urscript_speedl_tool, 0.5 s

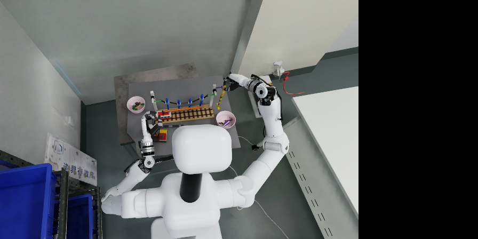R 219 854 660, -76 65 -1, -9 -9 99, 13, tips -38 131 187, -45 165 207, -50 121 152, -70 125 143, -91 131 136. L -131 872 513, 65 -51 57, -73 -20 65, 15, tips 22 103 201, 22 154 212, 33 118 159, 55 122 155, 77 127 151. Camera 1124, -2 88 48, 100 2 0

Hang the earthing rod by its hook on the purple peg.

speedl(in_tool([-0.031, 0.049, 0.039, 0.15, 0.01, 0.10]), a=5) # right
rq_move(255) # right
set_thumb([0.000, 0.000, 0.000]) # right
set_index([0.000, 0.000, 0.000]) # right
set_middle([0.000, 0.000, 0.000]) # right
set_ring([0.000, 0.000, 0.000]) # right
set_little([0.000, 0.000, 0.000]) # right
speedl(in_tool([0.000, 0.000, 0.000, 0.00, 0.00, 0.00]), a=5) # left
rq_move(207) # left
set_thumb([0.000, 0.000, 0.000]) # left
set_index([0.000, 0.000, 0.000]) # left
set_middle([0.000, 0.000, 0.000]) # left
set_ring([0.000, 0.000, 0.000]) # left
set_little([0.000, 0.000, 0.000]) # left
